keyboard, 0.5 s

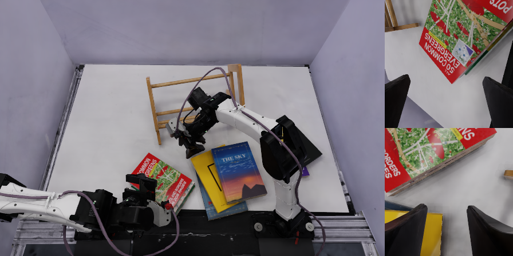R -26 848 413, -65 66 -37, -47 3 88, 52. L -152 813 251, 40 69 60, -2 66 -75, 91. Camera 953, 0 86 51, 100 0 0

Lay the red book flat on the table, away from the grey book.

R> a21 f23 s6 i2 q12 x1 L> d4 f18 s2 i3 e7 j6
